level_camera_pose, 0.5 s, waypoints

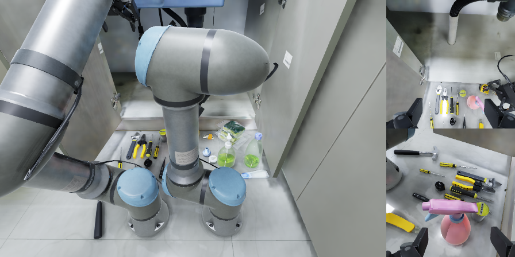R -58 556 729, -62 74 -26, -39 0 92, 87. L -247 171 713, -2 88 48, 100 1 2, 88. Camera 739, -1 65 76, 100 2 0
R486639432438574474461500592087 L438543428498588548600501502088

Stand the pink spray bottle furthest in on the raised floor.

R481645430439574473460500592043
